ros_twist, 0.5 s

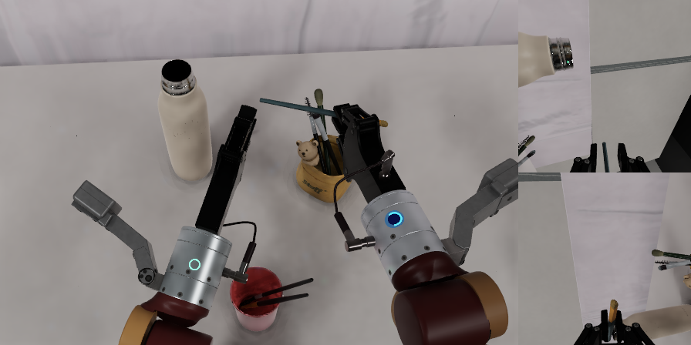R 574 -71 246, 97 18 -16, -17 4 -98, 7. L 580 35 241, 88 -39 25, -28 -1 96, 24. Camera 168 60 782, 53 -5 -85, -9 -100 0

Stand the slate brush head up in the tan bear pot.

right_twist: {linear: {x: -0.001, y: -0.034, z: -0.008}, angular: {x: -0.42, y: 0.06, z: 0.17}}
right_gripper: {position: 0.000}
left_twist: {linear: {x: -0.092, y: 0.027, z: -0.037}, angular: {x: 0.70, y: -0.24, z: 0.10}}
left_gripper: {position: 0.025}
